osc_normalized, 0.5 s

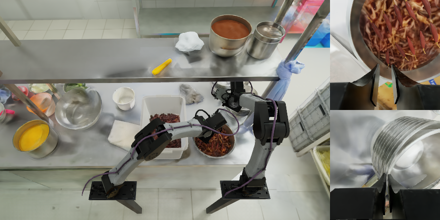R 441 -344 147, 47 -11 -87, 73 -50 46, 3. L 264 -141 129, 38 -25 -89, -66 -75 -7, 23. Camera -171 48 1087, 54 1 -84, 0 -100 -2

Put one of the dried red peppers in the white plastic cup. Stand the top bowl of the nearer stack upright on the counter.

[0.000, 0.000, 0.000, 0.000, 0.000, 0.000, 1.00, -0.007, 0.009, -0.220, 0.009, 0.011, 0.005, 0.45]
